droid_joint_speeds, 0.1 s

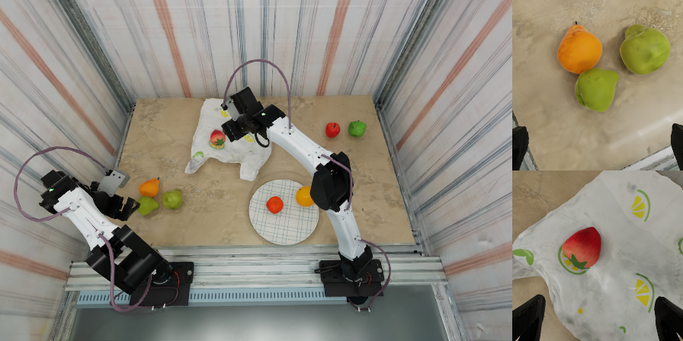R joints 40 126 123 -44 0 0, 454 71 201, 52 43 -74, 64 -77 0, 76. L joints 50 68 59 -73 29 74, 194 411 169, 45 -20 -87, -43 -90 -1, 94. Camera -169 -7 965, 50 0 -87, -1 -100 -1

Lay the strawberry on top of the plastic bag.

[0.00, 0.04, 0.09, -0.07, 0.00, 0.00, 0.20, 0.00, 0.00, 0.00, 0.00, 0.00, 0.00, 0.00]
